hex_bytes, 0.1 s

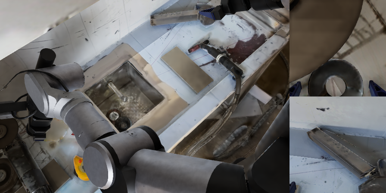R 212 582 617, -61 60 52, 65 0 76, 103. L -347 744 258, -53 84 -10, -19 0 98, 77. Camera 756, 0 90 44, 100 0 0

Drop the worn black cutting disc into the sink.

8008008008008008000008008008008008008004CA
